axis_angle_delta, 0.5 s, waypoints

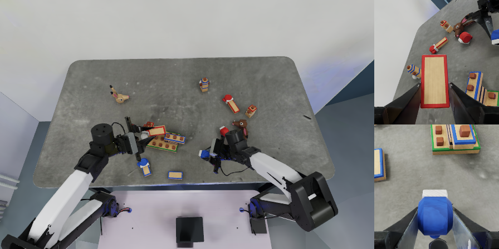R 221 -92 61, 18 70 -69, 96 -27 -2, 34. L 250 119 229, 52 -79 -33, -71 -18 -69, 31. Camera -90 -9 918, 48 0 -88, 0 -100 0

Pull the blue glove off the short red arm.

right position: 0.3 -0.1 -2.5; rotation: -0.21 -0.77 -0.60 0.9; gripper: 0.0
left position: 0.0 0.0 0.0; rotation: -0.19 -0.97 0.18 0.1; gripper: 0.0
